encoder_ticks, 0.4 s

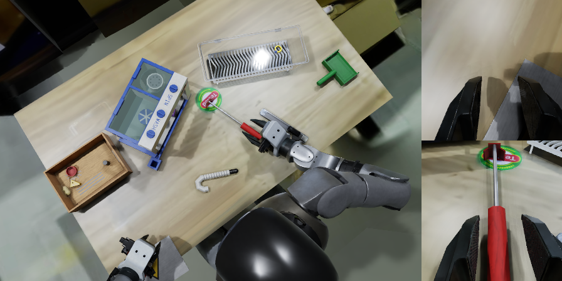R joints 45 -41 8 -30 30 -10 -9, 176 -208 24, 92 8 -39, 10 -100 2, 36. L joints 14 89 -6 -18 -34 2 -51, 176 183 30, 12 -60 -79, -98 -19 0, 31. Camera 149 -13 835, 10 -12 -99, -76 -65 0
2557,1581,2142,1701,2388,1932,1944,36,2208,3057,1980,1843,1664,2073,1464,31

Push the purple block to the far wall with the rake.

2522,1596,2163,1726,2390,1947,1942,36,2208,3057,1980,1843,1664,2073,1464,32
